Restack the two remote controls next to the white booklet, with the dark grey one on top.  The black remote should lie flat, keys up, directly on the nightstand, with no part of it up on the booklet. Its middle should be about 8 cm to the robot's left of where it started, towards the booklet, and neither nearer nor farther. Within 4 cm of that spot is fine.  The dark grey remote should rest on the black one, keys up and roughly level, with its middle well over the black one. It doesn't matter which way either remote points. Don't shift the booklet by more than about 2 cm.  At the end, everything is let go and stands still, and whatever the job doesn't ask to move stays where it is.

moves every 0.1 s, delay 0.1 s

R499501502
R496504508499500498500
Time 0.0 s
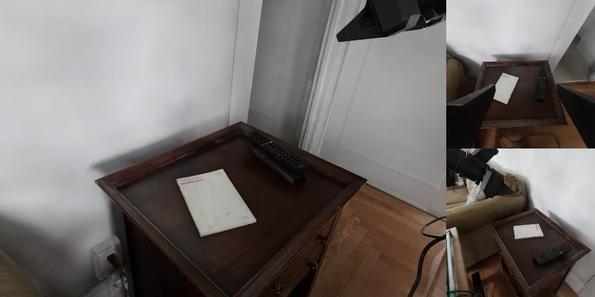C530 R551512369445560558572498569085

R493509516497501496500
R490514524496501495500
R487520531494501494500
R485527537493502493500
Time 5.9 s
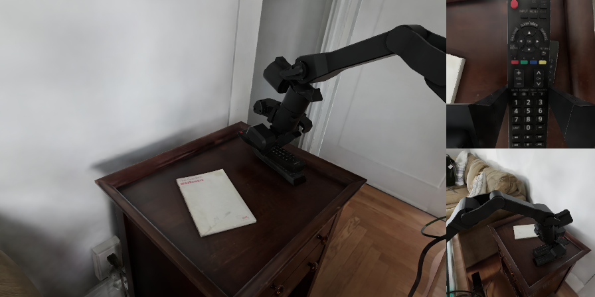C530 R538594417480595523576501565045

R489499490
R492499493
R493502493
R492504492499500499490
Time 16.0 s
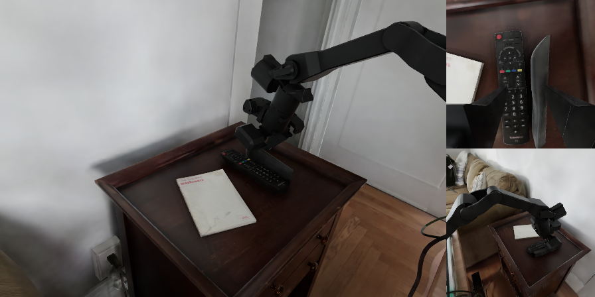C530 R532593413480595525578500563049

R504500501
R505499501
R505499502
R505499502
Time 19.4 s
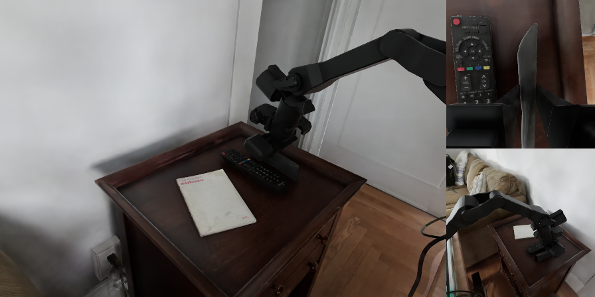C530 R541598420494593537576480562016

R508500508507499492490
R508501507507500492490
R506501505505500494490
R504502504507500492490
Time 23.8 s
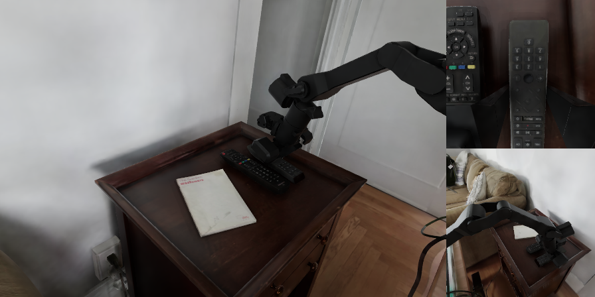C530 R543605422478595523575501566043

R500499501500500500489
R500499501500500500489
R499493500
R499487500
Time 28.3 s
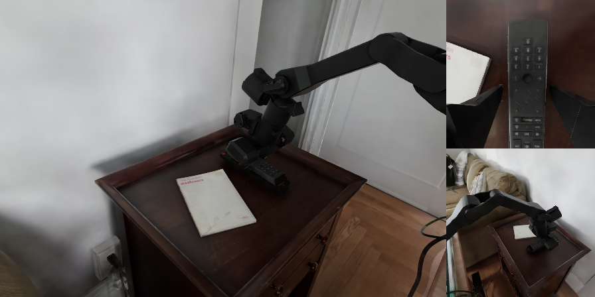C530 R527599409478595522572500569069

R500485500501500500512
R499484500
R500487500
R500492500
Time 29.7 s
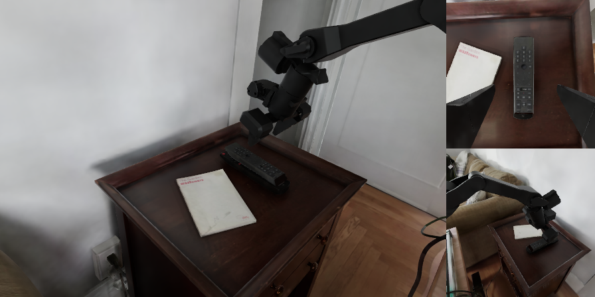C530 R532577405474593527572500569086

R506488493
R502499498
hold
hold
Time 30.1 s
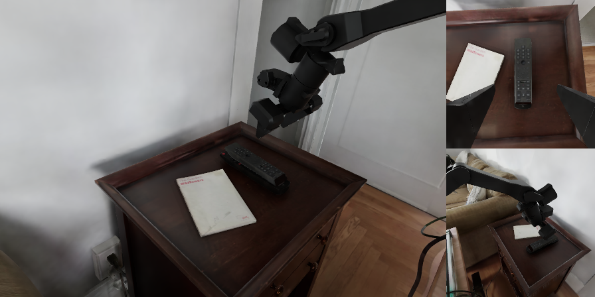C530 R534572402472591529573500569086

hold
hold
hold
hold
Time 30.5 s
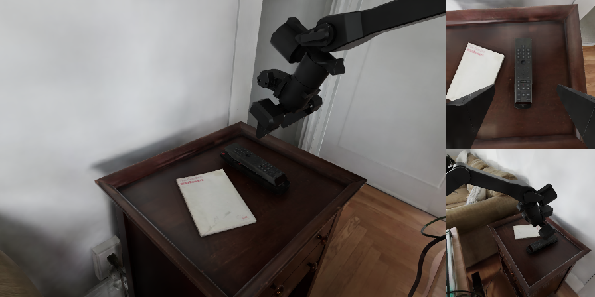C530 R534572402472591529573500569086

hold
hold
hold
hold
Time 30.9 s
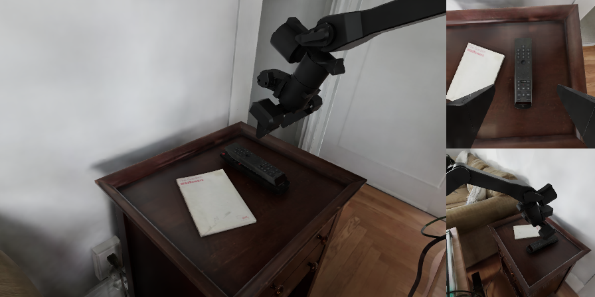C530 R534572402472591529572500569086

hold
hold
hold
hold
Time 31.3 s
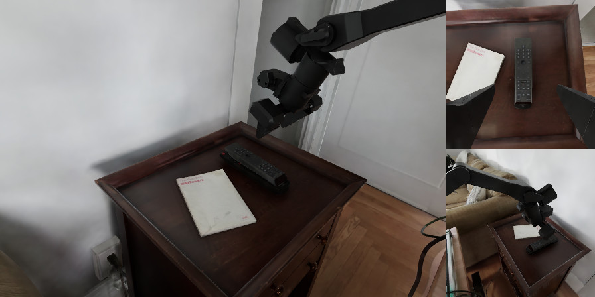C530 R534572402472591529572500569086

done
